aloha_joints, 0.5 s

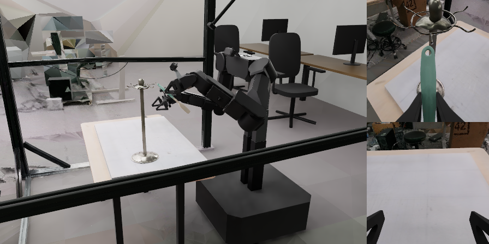R joints 3 21 -15 -105 -26 8 39, 443 -362 141, 93 2 -36, 0 -100 -4, 99. L joints 56 -45 -31 97 74 -11 -63, 533 199 396, 61 -63 -48, -72 -70 0, 16. Camera 998 1682 802, -32 -88 -34, -94 35 0
[0.972, -0.784, -0.536, 1.696, 1.290, -0.192, -1.104, 0.16, 0.046, 0.358, -0.259, -1.841, -0.456, 0.135, 0.675, 0.99]

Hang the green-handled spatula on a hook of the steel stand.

[0.985, -0.768, -0.532, 1.685, 1.291, -0.199, -1.091, 0.00, 0.046, 0.358, -0.259, -1.841, -0.456, 0.135, 0.675, 0.99]
